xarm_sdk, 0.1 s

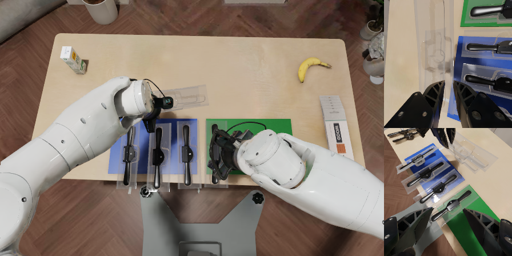R 434 -30 165, 22 35 -91, 83 -55 -1, 63. L 573 182 109, 26 -9 -96, -95 -19 -24, 15. Camera 293 32 854, 29 3 -96, 7 -100 -1
right.set_servo_cartesian([433.5, -30.2, 165.3, -179.4, -24.5, 56.0])
right.set_gripper_position(677)
left.set_servo_cartesian([572.7, 182.0, 108.8, -166.2, -7.9, -80.5])
left.set_gripper_position(162)

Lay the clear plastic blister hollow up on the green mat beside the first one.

right.set_servo_cartesian([443.5, -33.7, 182.3, -179.1, -25.7, 64.8])
right.set_gripper_position(689)
left.set_servo_cartesian([549.5, 164.4, 114.7, -166.2, -10.4, -81.5])
left.set_gripper_position(130)
